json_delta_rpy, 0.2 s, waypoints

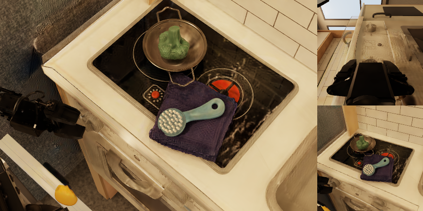R 168 153 -59, 37 -93 2, 0 -2 -100, 51. Camera 16 -158 612, 35 30 -89, 65 -76 0

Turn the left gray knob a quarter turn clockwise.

{"arm": {"position": {"x": 5.5, "y": -8.4, "z": -0.7}, "rotation": {"roll": 1.7, "pitch": 0.2, "yaw": -0.6}}}
